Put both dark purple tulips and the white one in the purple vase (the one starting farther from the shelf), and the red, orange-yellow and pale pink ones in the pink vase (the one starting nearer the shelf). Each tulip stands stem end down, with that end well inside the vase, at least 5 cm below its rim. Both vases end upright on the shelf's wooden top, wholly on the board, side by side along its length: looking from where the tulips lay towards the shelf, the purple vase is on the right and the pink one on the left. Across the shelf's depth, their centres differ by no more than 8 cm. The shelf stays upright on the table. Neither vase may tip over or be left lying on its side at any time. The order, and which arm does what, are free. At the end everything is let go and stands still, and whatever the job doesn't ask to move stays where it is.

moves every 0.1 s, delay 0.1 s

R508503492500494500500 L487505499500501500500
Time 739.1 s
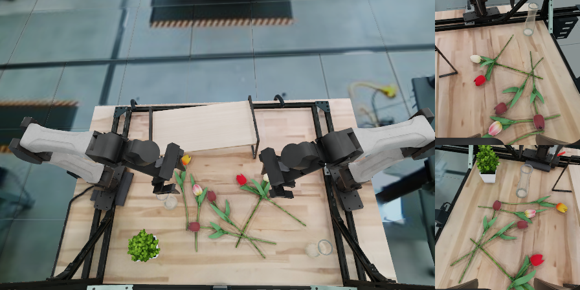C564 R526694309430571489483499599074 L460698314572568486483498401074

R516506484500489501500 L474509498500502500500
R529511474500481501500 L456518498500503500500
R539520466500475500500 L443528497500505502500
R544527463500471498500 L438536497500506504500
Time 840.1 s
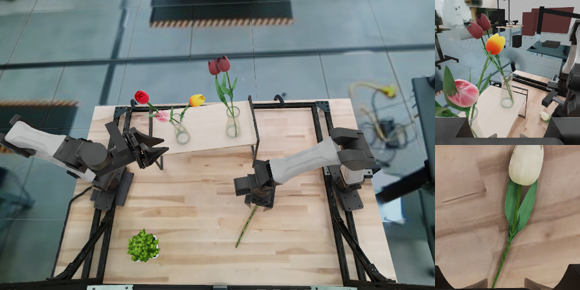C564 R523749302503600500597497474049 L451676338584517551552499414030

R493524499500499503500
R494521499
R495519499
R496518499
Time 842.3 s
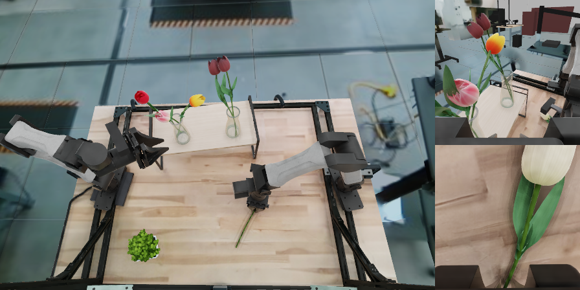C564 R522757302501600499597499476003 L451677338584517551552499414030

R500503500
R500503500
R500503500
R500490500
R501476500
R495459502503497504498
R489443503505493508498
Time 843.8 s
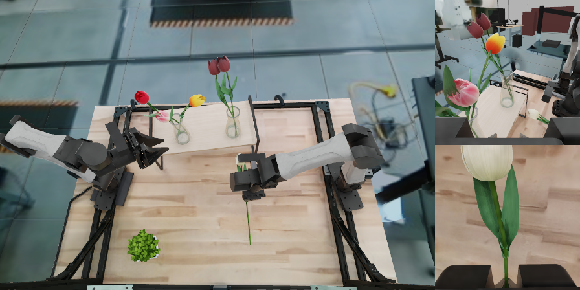C564 R510735309472595516596526513003 L451677338584517551552499414030

R461436527524482530498
R465434531526485530498
R473433534527488528498
R481434536528491527498
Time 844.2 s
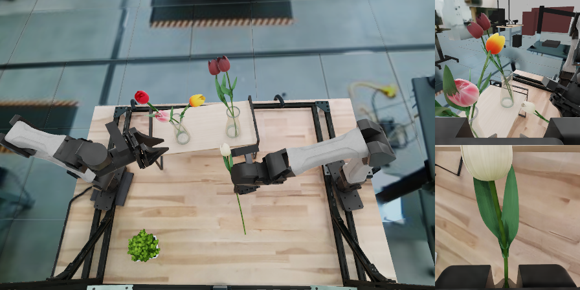C564 R501721316446580526582544537003 L451677338584517551552499414030

R488433537529495525498
R493430537530498524498
R496422537531501524498
R499416538531503523498
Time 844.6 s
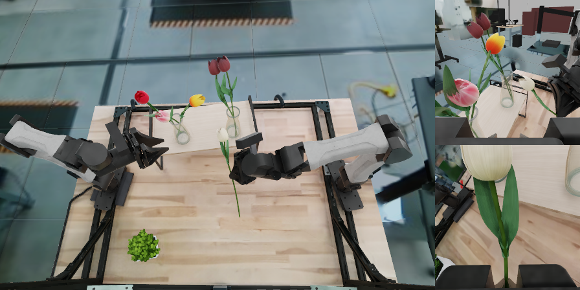C564 R499705325430559540570546554003 L451677338584517551552499414030

R502410537530505521498
R505408535530507519498
R507405534529509517498
R508398534528510516498
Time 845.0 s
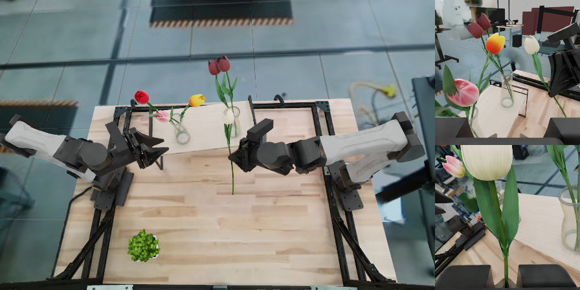C564 R499686334424535555565538566003 L451677338584517551552499414030

R511391534527511516498
R516388536526512516498
R522393542526514513498
R526399548525516510498
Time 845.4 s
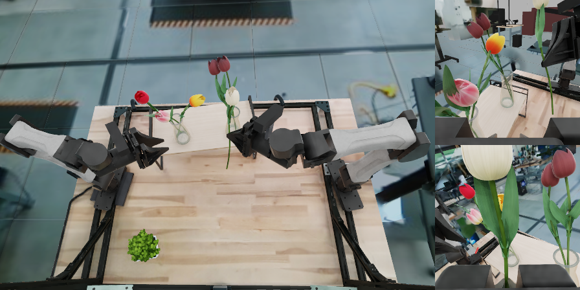C564 R499659345427509567567525570003 L451677338584517551552499414030

R528415551523517506498
R528430550521516504498
R524448544518514502498
R521460539515512500498
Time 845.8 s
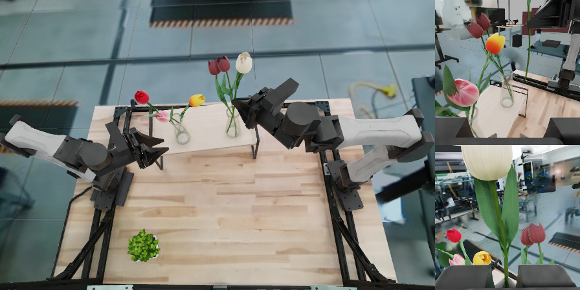C564 R504644358436495576575513564003 L451677338584517551552499414030

R516468524510508502498
R511473512506504503498
R507478502503502504498
R506480500502501505498
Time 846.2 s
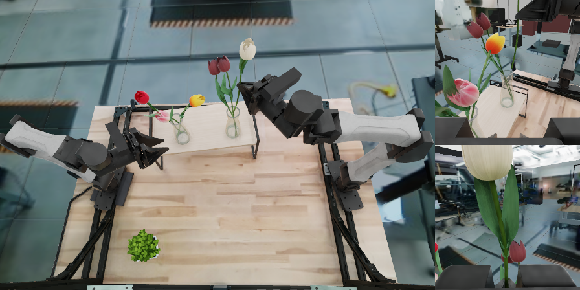C564 R506641364440491579579505561003 L451677338584517551552499414030

R506480500501501506498
R506481500501501506498
R505483500500501505498
R505488500500501504498
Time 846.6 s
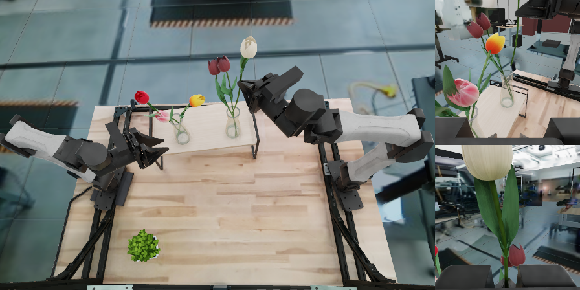C564 R507638365440489579579507561003 L451677338584517551552499414030

R504493500
R503499500
R502501499
R502501499
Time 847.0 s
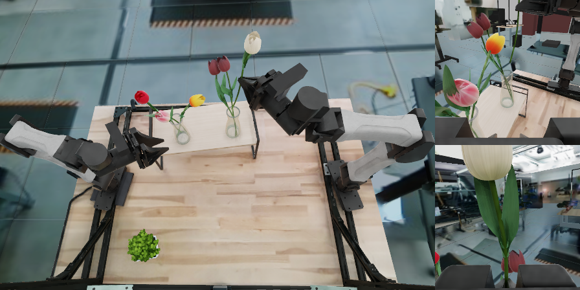C564 R507636365441487580579509560003 L451677338584517551552499414030

R502501499
hold
hold
hold
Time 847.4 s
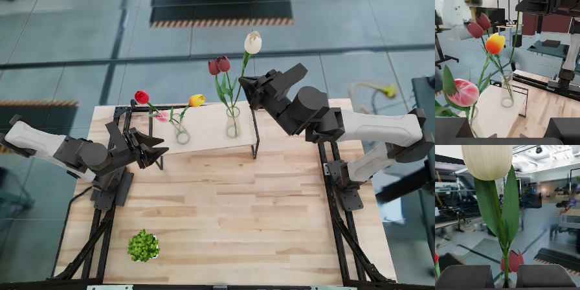C564 R507636365441487580580509560003 L451677338584517551552499414030

R499513501500500497498
R496525503500500494498
R495537504500500494498
R494544504500500495498
R494550511496500497498
R495550517492500499498
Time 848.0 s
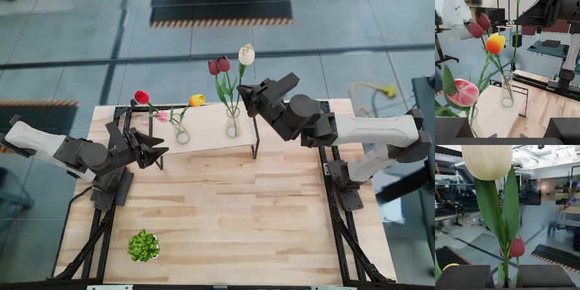C564 R506649365441493580580503559003 L451677338584517551552499414030

R495549522488499501498
R492552521484497502498
R490555515482496502498
R488560510481495500498
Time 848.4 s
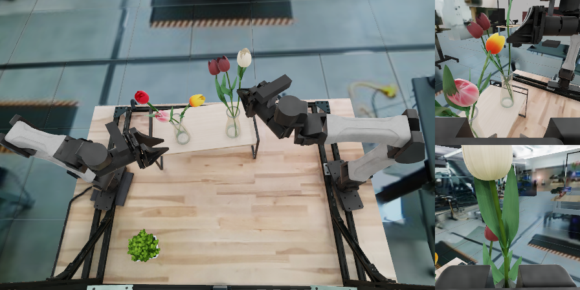C564 R507660374444499583582512555003 L451677338584517551552499414030

R488563504483494497498
R487564501484494495498
R488559499486494494498
R488554498487495494498
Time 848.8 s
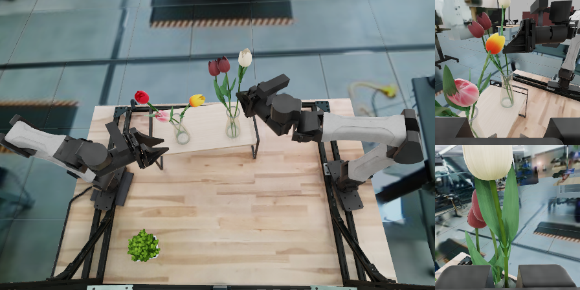C564 R506670376443507582581522555003 L451677338584517551552499414030

R490544498490495494498
R492538497492496493498
R493534497494496493528
R494533497495496493528
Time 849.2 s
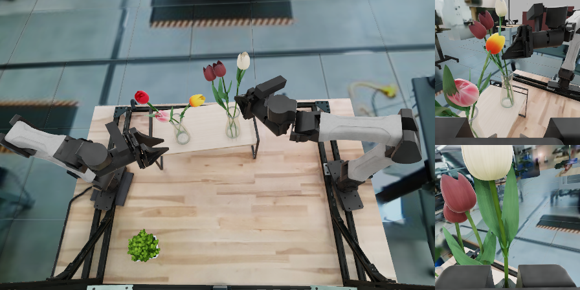C564 R505673376442510581580525555007 L451677338584517551552499414030

R494532497495496493523
R494532498495497492500
R496527499496498493500
R498520500497499495500
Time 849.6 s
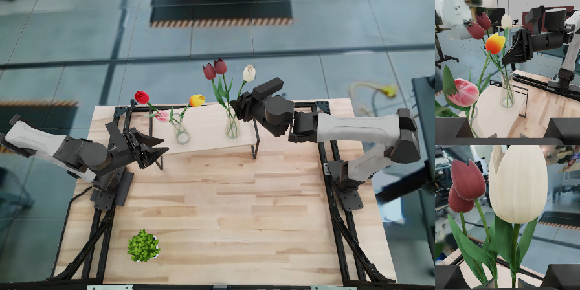C564 R504678376440515579580523556030 L451677338584517551552499414030

R501510500499500497500
hold
R499492501501500502500
R498487501501500503500
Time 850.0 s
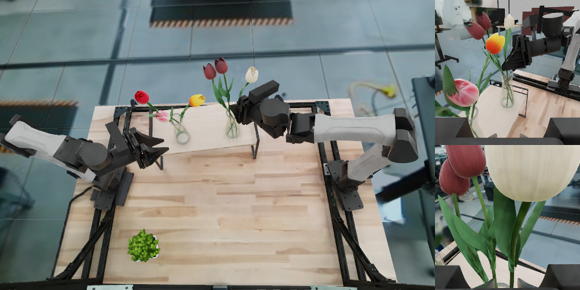C564 R504681375440518578580522556030 L451677338584517551552499414030

R503486495501500503500
R507485490501500503500
R512483484501500503500
R517481480501501503500
R521479474502501504500
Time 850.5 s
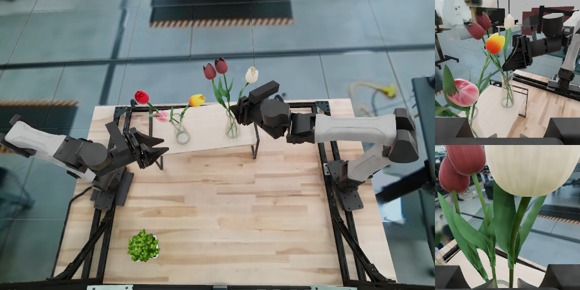C564 R505682373439519577579521557030 L451677338584517551552499414030

R524478473502502504500
R528480473502503503500
R530482472501503503500
R528483465501504500500
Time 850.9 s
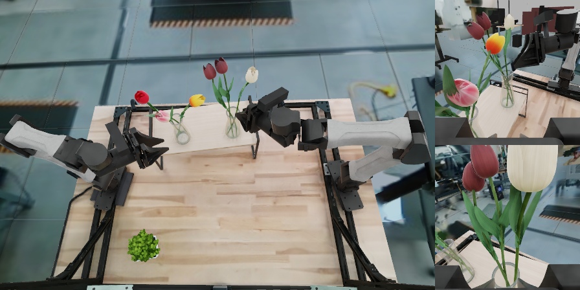C564 R510678364438518576578522559030 L451677338584517551552499414030

R525485458501504497500
R512488451502504492500
R500487450502504489500
R491484455504506489500
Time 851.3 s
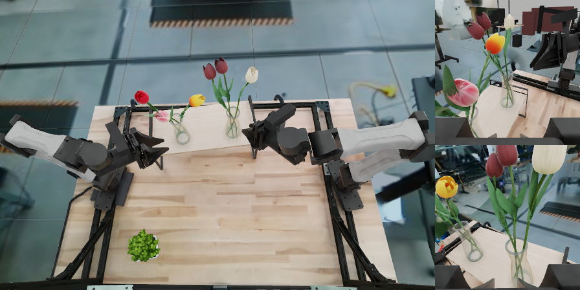C564 R510676344437524574577515561030 L451677338584517551552499414030

R488492460505506488500
R494499470505506488500
R498499477505505490500
R503493489504505495500
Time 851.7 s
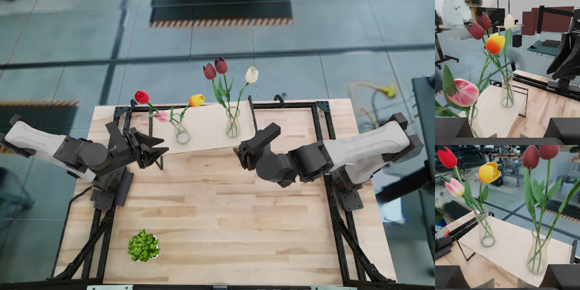C564 R505679334441530575579503561030 L451677338584517551552499414030

R506488496504504500500
R506485500503504502500
R504484500503503504500
R502483499502502504500
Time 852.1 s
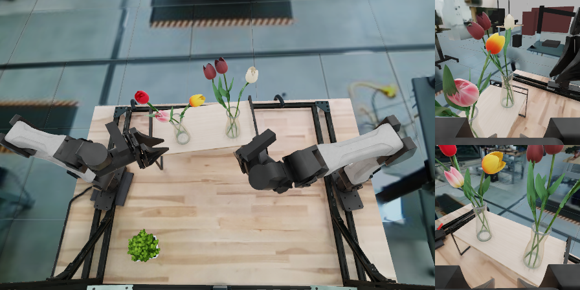C564 R506680333444531577581498559030 L451677338584517551552499414030

R501483498502502505500
R500484497501501504500
R500489498501501503500
R500494499
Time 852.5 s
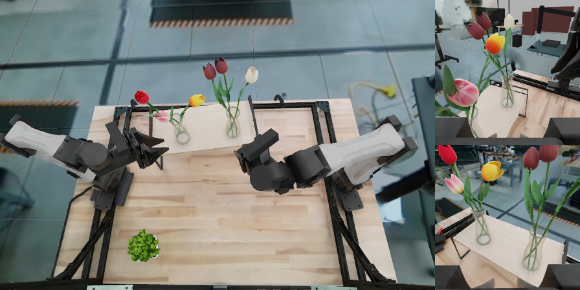C564 R506676333444528578581501558030 L451677338584517551552499414030

hold
hold
hold
hold
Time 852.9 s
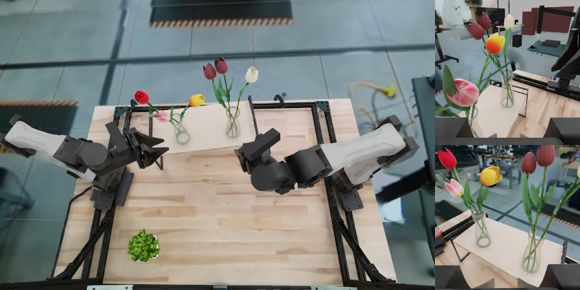C564 R506676333445527579582500557030 L451677338584517551552499414030

hold
hold
hold
R499502500
